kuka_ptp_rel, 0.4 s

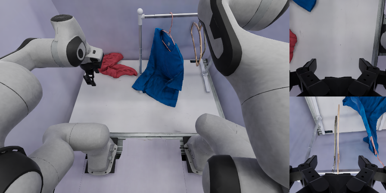R joints -28 -50 23 -135 19 121 130, 433 -283 550, 55 -10 -83, 14 99 -3, 85. L joints 0 -42 0 -154 1 113 46, 328 309 317, 0 2 -100, -100 1 0, 85. Camera -107 23 865, 50 1 -87, 0 -100 -2

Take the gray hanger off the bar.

R: PTP_REL {A1 0.04, A2 0.02, A3 -0.05, A4 0.05, A5 -0.08, A6 -0.04, A7 -0.03}
